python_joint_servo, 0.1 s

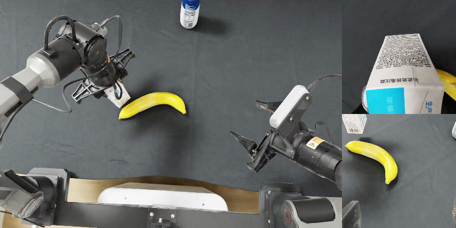R joints 8 44 -26 47 46 -71, 181 -165 229, 46 63 -63, 81 -58 1, 73. L joints -30 99 -65 -3 63 -75, 260 147 133, -7 -4 -100, 73 -68 -2, 41. Camera 69 -13 851, 18 1 -98, 7 -100 0
right.servo_j([0.142, 0.769, -0.461, 0.828, 0.807, -1.243])
right.gripper.move(0.073)
left.servo_j([-0.532, 1.721, -1.139, -0.052, 1.098, -1.312])
left.gripper.move(0.041)

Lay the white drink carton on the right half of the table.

right.servo_j([0.152, 0.784, -0.449, 0.848, 0.825, -1.279])
left.servo_j([-0.568, 1.701, -1.222, -0.176, 1.182, -1.378])
left.gripper.move(0.036)
